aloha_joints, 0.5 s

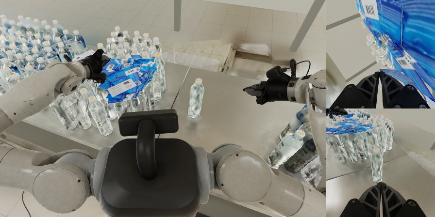R joints -140 -30 171 -118 46 49 71, 317 -343 302, 60 58 -56, 69 -72 0, 0. L joints 129 17 -132 -117 16 2 -20, 539 195 316, 84 -40 -37, -8 58 -81, 1. Camera -188 -31 844, 63 0 -77, -4 -100 -3
[2.252, 0.296, -2.307, -2.038, 0.273, 0.037, -0.344, 0.01, -2.436, -0.520, 2.991, -2.061, 0.805, 0.860, 1.241, 0.00]

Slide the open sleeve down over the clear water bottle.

[2.180, 0.277, -2.349, -2.056, 0.223, 0.002, -0.438, 0.00, -2.433, -0.520, 2.989, -2.061, 0.804, 0.860, 1.244, 0.00]
